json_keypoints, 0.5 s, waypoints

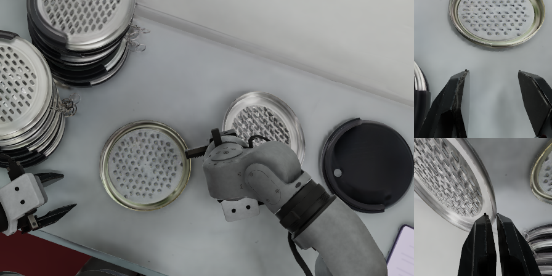R 292 17 105, 33 17 -93, -63 77 -9, 6. L 125 211 43, 63 -50 -59, -61 -79 1, 44. Camera 147 -23 991, 16 8 -98, 43 -90 0
{"right": {"points": [252.4, -3.5, 216.6, 300.6, 6.8, 106.5, 284.3, 26.7, 104.2]}, "left": {"points": [49.0, 270.5, 114.1, 105.4, 185.6, 43.2, 144.4, 236.0, 42.5]}}

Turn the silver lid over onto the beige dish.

{"right": {"points": [248.0, -64.3, 258.9, 272.9, -7.4, 155.8, 266.2, 8.9, 165.1]}, "left": {"points": [49.1, 270.6, 114.3, 105.3, 185.5, 43.3, 144.7, 236.4, 42.6]}}
